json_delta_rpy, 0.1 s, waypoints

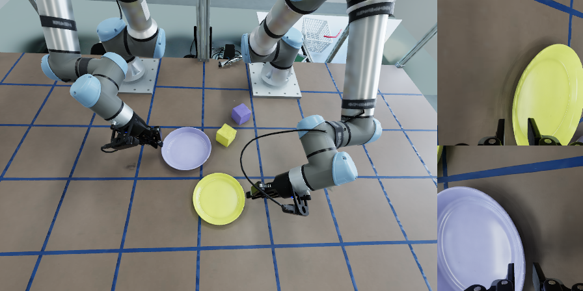R 433 -165 58, 0 42 -91, 0 -91 -42, 22. L 628 181 51, 1 -62 -79, 0 -79 62, 26. Camera 814 22 708, -50 6 -86, 2 100 6

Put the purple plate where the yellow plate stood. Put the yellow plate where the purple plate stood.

{"right": {"position": {"x": -0.2, "y": 8.3, "z": -24.0}, "rotation": {"roll": 0.2, "pitch": 0.1, "yaw": 0.4}}, "left": {"position": {"x": -0.2, "y": -13.0, "z": -20.9}, "rotation": {"roll": 0.1, "pitch": 0.2, "yaw": -0.5}, "grip": 0.30}}
